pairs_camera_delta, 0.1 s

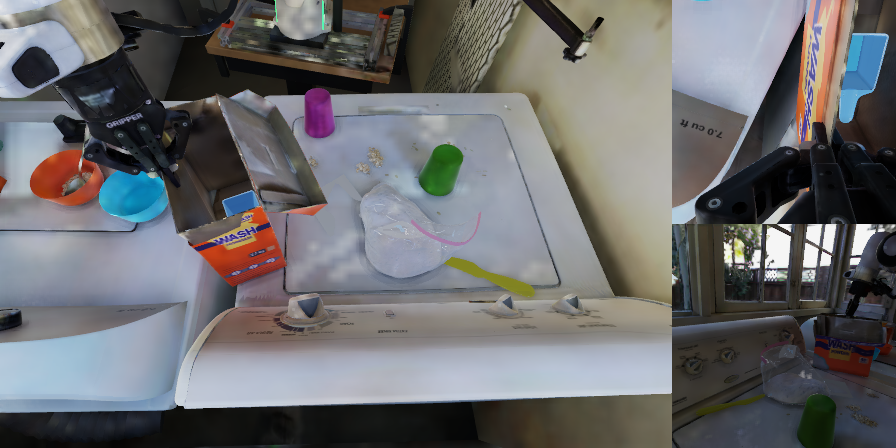R -233 -64 438, 11 61 78, 91 -38 17, 4. Camera 555, 1 -46 -89

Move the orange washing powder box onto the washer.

position x=+0 y=-5 z=-8 rotation rx=+0.0 ry=+0.6 rz=+0.8 grip=-4
